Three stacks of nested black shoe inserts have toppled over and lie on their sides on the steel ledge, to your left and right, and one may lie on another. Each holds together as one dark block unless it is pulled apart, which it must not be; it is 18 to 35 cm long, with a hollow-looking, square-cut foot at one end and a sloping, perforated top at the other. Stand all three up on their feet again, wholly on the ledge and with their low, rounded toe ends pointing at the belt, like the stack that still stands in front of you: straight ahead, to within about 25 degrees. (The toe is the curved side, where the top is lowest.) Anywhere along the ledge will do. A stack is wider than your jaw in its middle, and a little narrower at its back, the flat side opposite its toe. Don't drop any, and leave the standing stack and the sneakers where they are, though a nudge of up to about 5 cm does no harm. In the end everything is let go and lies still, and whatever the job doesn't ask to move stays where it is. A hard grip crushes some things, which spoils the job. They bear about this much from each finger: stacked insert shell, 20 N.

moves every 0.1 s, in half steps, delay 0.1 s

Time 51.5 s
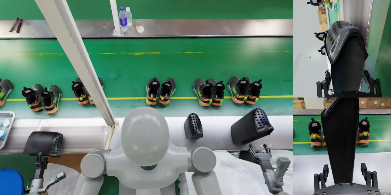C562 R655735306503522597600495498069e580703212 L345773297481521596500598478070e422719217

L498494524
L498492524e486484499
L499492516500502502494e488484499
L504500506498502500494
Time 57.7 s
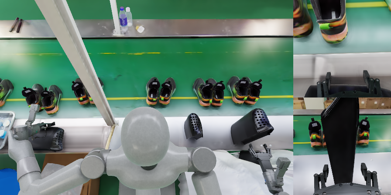C562 R655735306503522597600495498069e580703212 L338775347496585553600501505069e385705249

L498504448
L498506450
L498506454
L498488476502498500500
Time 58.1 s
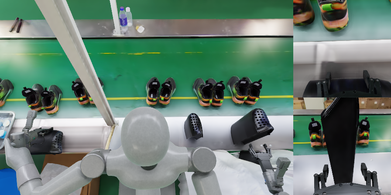C562 R655735306503522597600495498069e580703212 L337774338496585553600501505069e388706243

L496472494504498502500
L496442506505502508500
L495424508507504515500
L499434488508506529500
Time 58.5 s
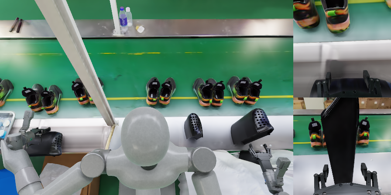C562 R655735306503522597600495498069e580703212 L336766338493582556600506505069e391705239

L505452466507508539500
L511464439506510555500
L514468425507514569500
L521472413506514573500e634528404
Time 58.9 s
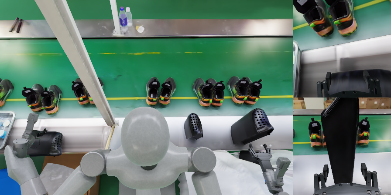C562 R655735306503522597600495498069e580703212 L336755331469572562591540499069e403707226

L523472412504514573500e647532421
L523480408506522571500
L520490397507530569500
L513516383502536554500
